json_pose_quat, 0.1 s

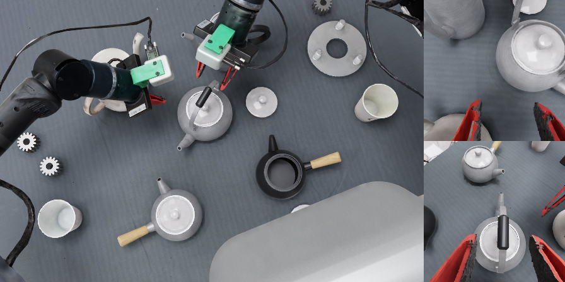R 443 -24 207, -43 57 -70, 79 62 1, 40. L 487 72 125, -6 -56 -83, -99 11 0, 40. Camera 216 69 919, 17 -7 -98, -38 -93 0
{"right": {"position": [0.443, -0.024, 0.207], "rotation": [0.346, -0.402, -0.830, -0.174], "gripper": 0.040}, "left": {"position": [0.487, 0.072, 0.125], "rotation": [0.220, 0.639, -0.711, 0.195], "gripper": 0.040}}

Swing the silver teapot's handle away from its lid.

{"right": {"position": [0.440, -0.019, 0.197], "rotation": [0.346, -0.401, -0.830, -0.175]}, "left": {"rotation": [0.220, 0.638, -0.712, 0.194]}}
